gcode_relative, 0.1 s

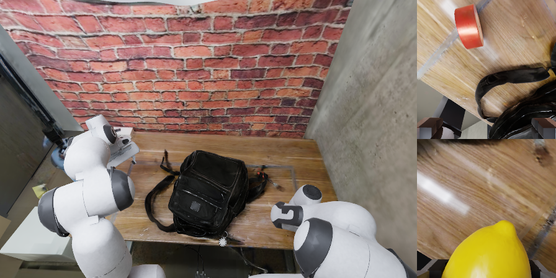R 323 -408 139, 3 -5 -100, 53 -84 6, 60. L 497 418 252, -34 -35 -87, 72 -69 -1, 78. Camera -47 -3 1146, 64 1 -77, 3 -100 1

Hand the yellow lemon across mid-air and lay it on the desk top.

T1 G91 G1 X-2.1 Y-8.2 Z-11.1 A0.8 B0.5 C-0.4 S55.4
T2 G91 G1 X0.7 Y5.7 Z-8.6 A1.0 B-1.1 C1.1 S78.0
